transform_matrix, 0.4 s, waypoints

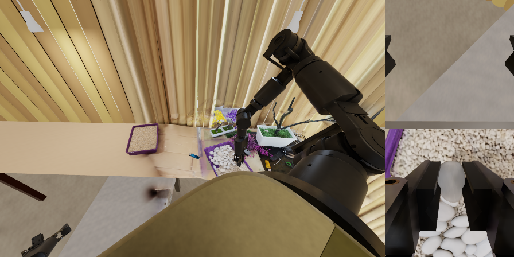R 315 -543 94, -21 -4 -98, -13 99 -1, 16. L 593 425 8, 73 4 -69, 3 -100 -2, 77. Base. Head -34 41. Camera 103 -34 795, 61 -43 -67, -58 -82 0
right matrix: -0.968 -0.130 -0.215 0.315 -0.125 0.991 -0.035 -0.543 0.217 -0.007 -0.976 0.094; gripper: 0.016
left matrix: 0.686 0.029 0.727 0.593 0.003 -0.999 0.037 0.425 0.728 -0.024 -0.685 0.008; gripper: 0.077
base: 0.000 0.000 0.000
head: -0.601 0.723

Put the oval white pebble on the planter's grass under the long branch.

right matrix: -0.982 -0.154 -0.109 0.286 -0.146 0.986 -0.082 -0.618 0.120 -0.065 -0.991 0.208; gripper: 0.011
left matrix: 0.685 0.029 0.728 0.593 0.003 -0.999 0.037 0.425 0.729 -0.023 -0.684 0.008
base: 0.000 0.000 0.001
head: -0.599 0.723
